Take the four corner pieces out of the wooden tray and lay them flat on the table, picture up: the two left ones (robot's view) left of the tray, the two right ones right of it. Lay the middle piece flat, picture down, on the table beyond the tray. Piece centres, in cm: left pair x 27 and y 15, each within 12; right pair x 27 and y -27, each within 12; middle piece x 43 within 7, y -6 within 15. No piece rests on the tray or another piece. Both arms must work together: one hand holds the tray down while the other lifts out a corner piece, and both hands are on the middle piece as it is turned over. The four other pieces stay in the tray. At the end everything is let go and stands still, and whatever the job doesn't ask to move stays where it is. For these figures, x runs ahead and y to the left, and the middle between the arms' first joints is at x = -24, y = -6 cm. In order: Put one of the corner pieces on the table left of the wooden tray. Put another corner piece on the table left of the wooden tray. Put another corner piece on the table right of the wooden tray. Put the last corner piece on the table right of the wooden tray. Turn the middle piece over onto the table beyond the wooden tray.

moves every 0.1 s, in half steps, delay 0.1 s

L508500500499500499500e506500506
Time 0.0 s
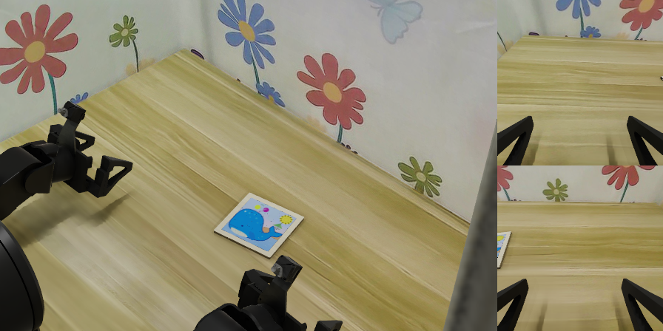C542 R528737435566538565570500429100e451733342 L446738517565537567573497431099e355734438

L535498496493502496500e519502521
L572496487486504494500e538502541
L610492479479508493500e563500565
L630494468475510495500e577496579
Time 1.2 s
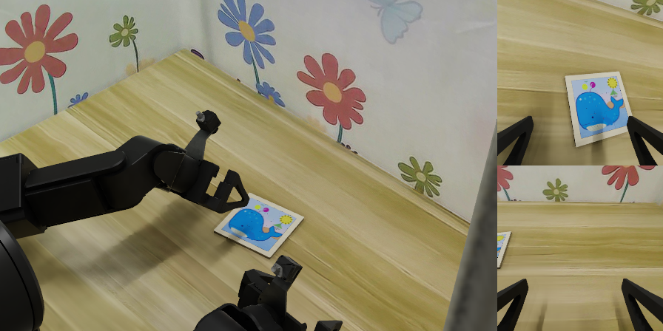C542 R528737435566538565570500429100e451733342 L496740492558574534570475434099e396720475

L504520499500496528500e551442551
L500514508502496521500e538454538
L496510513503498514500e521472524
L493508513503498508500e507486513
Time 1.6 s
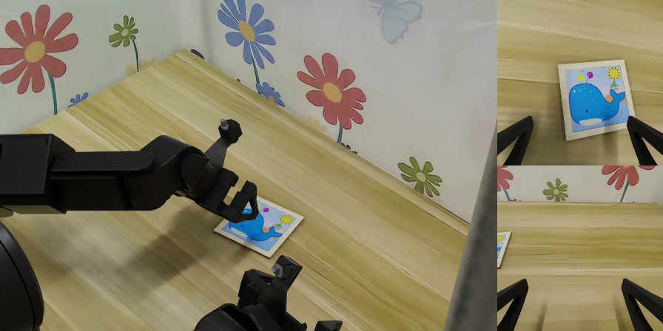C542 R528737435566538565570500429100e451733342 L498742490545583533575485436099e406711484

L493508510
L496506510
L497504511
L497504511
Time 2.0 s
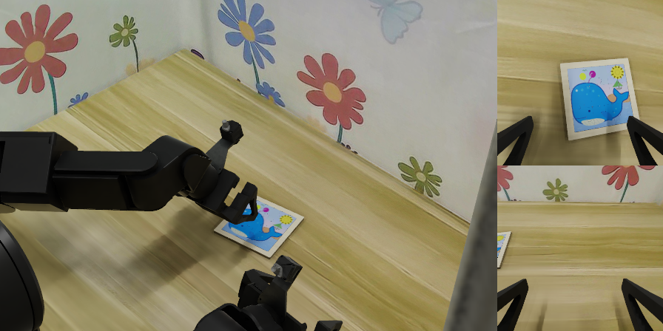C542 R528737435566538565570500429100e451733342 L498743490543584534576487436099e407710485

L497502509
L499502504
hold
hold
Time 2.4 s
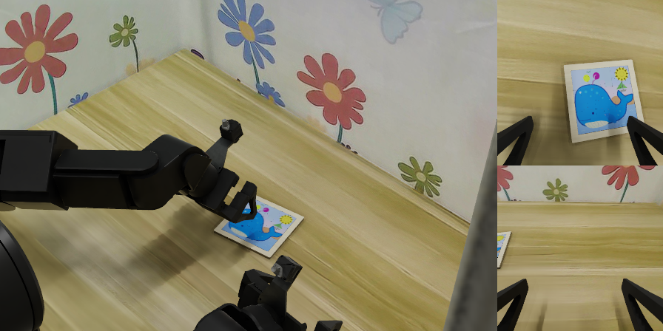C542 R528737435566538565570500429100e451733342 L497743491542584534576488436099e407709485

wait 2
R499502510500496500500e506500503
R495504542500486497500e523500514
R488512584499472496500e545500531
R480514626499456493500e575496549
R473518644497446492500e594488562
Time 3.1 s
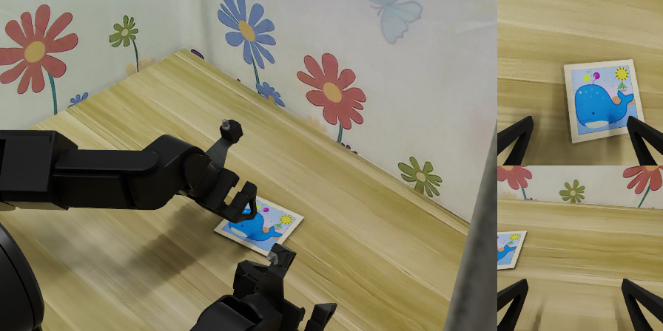C542 R525738446557536574580498440100e457733346 L497744491542584534576488436099e407709485

R464528647493438493500e607478569
R459534642490434493500e616466576
R461538625487434490500e622452578
R468542598483434492500e622438578
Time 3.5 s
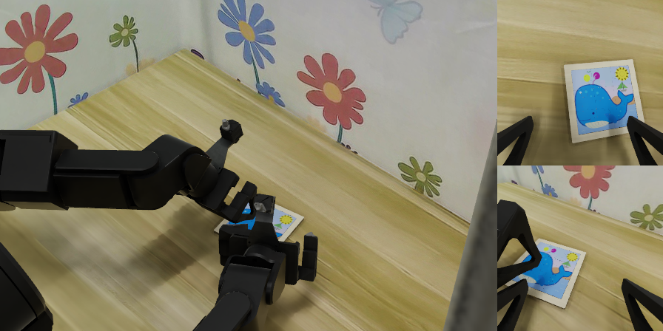C542 R515740475520535592598491482100e477728360 L497743492542584535576488437099e407709485

R479540572480438494500e619426578 L501502493
R502534544476446496500e612414574 L503500489
R521526518475452497500e602406570 L507496482
R547512498476462499500e590402560 L508494480497504497500
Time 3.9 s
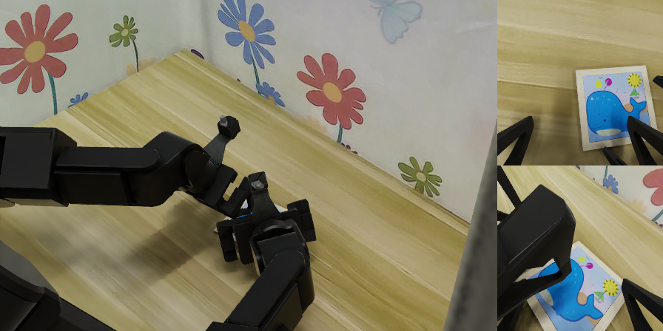C542 R509747487478546586595488530100e499714373 L496744495540584537578490438098e406709486

R561502481477472503500e577404550 L507496482
R569490470479482504500e564410535 L500502492
R568492463479488502500e550424524 L493506504
R554496466484492502500e534444514 L494502509
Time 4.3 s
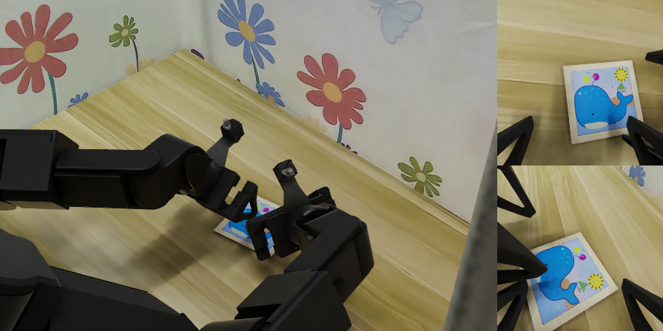C542 R516744485459555573586496551100e513697383 L498743491542584534576488436098e407709485

R535500476490498501500e520466508 L496500510
R520504486493500499500e510484501 L499500507
R508504491 L499500507
R507502499 L499498507
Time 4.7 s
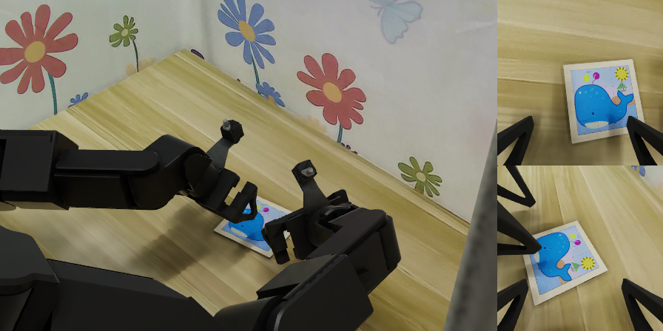C542 R521744481456558568584500554100e517691385 L498744491542584534576488436098e407709485

R506498500 L497500506
R506498500 L500500506
R503498500 L499500504
L499500504
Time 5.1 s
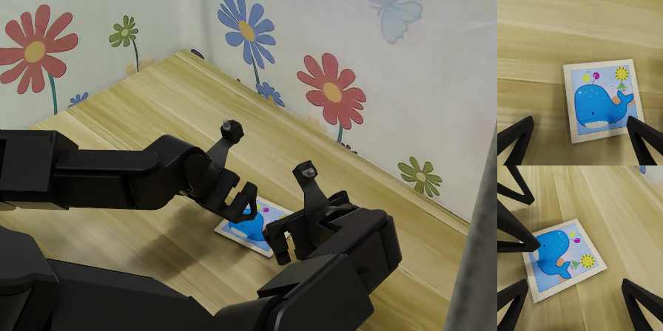C542 R522744481456559568584500554100e517691385 L498744491542584534576488436098e407709485

hold
L499500504
hold
R499504501500502500460 L501504499500500500460
R497510503500502500460 L504510496500500500460
R493514504501500501460 L508512491500500500460
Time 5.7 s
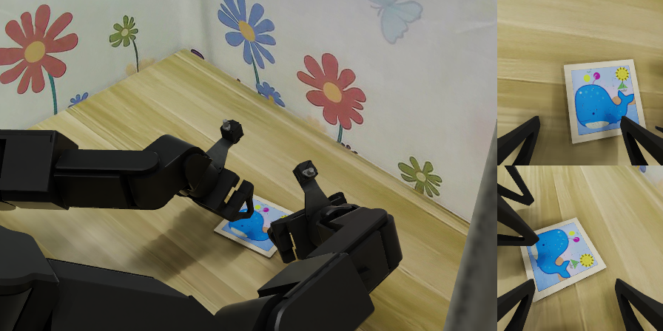C542 R522744481457560568584500554075e517690385 L498744491542584534576488436075e407709485

R490520501499500501460 L508518489499500501460
R492516503499500501460 L507516487497500503474
R486510506501498501469 L508516483496500501490
R486514506500498500489 L511514483
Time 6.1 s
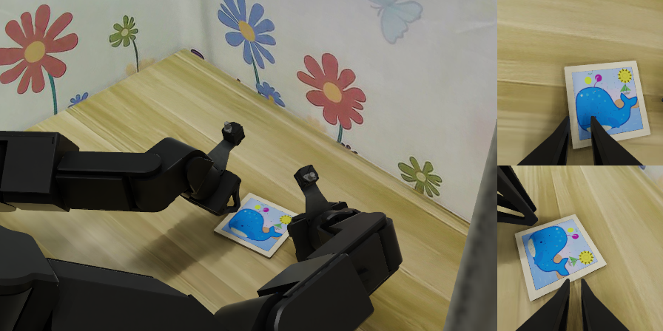C542 R522746481457559568585500553006e517690386 L498745492542584535576489436022e407709484

R487514507 L510516482
R487514507 L510516482
R489512506 L508514483
R490510504 L507514484
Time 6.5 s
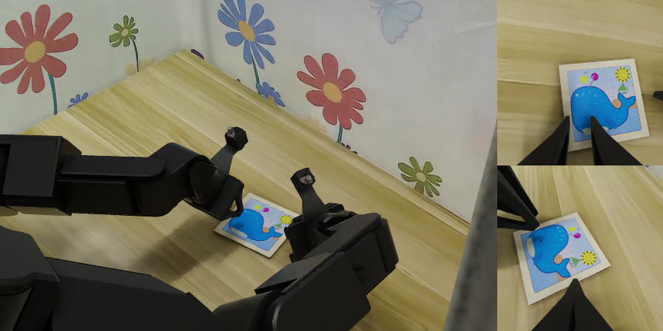C542 R521748481457559568584500554000e516691387 L499747491542584535576489436022e408710483

R490508504 L506510486
R490506504 L504508487
R490504504 L506506489
R492504503 L506506489
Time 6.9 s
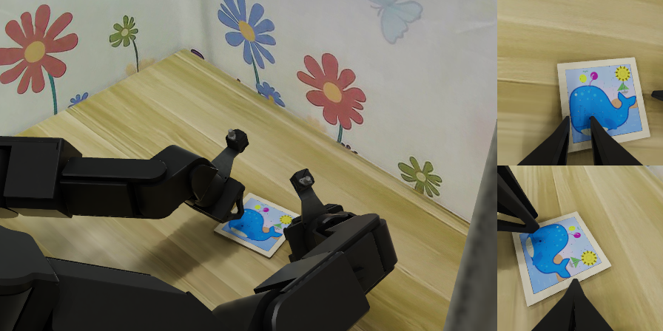C542 R521749482457559568584499554000e516691387 L500748490542584535576489436022e408710482

R492506503 L506506489
R492504503 L504504490
R493504501 L501502496
R496502501
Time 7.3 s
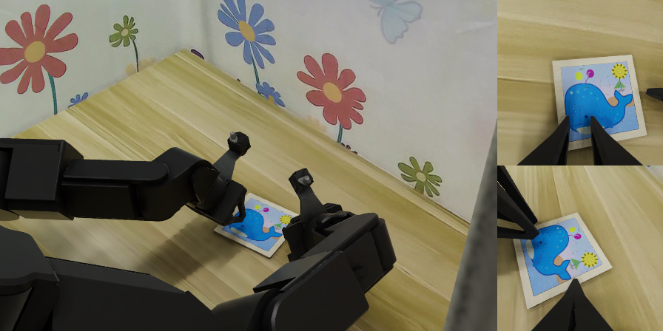C542 R521749482457559568584499554000e516691388 L500748489542584534576488436022e409711482

hold
hold
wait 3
R497504506 L501504499
R496506513503502500500 L500506497
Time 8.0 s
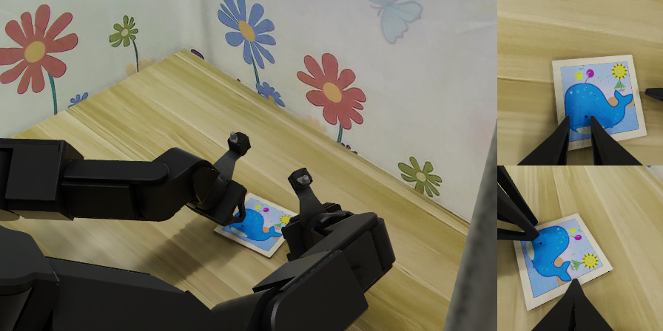C542 R520749482457559568584499554000e516691388 L500748489542584534576488436022e409711481

R493512507 L500508497501498499500
R493514496497500500500 L501508499
R496520487494498500500 L503508497
R491524486496498501500 L501508499
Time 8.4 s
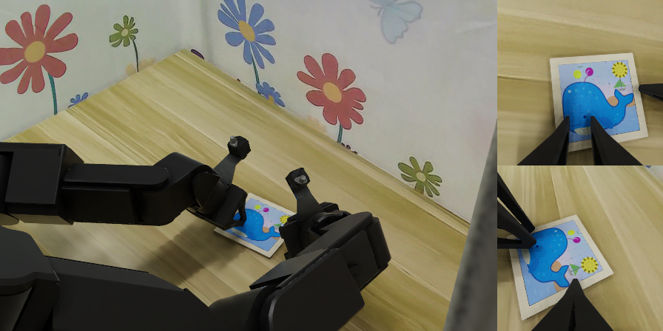C542 R520750484458559569585499553000e515691389 L501750488542584535577488437022e409712480

R491544475490500501500 L497518489499500501500
R486558466486500503500 L493530476496502504500
R486556466486500503500 L498526467494504506500
R487556468486500503500 L503520466493506504500
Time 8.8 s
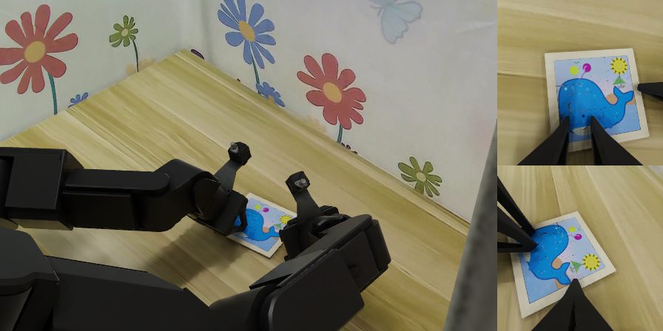C542 R520751483457559569585499553000e515691389 L501751487543584535576487437022e409713479

R486554469487500502500 L504518467494506503500
R487556468487500502500 L505516466494506503500
R484554468487500502500 L510492487499502499500
R484554468484500502500 L513470513504500496500
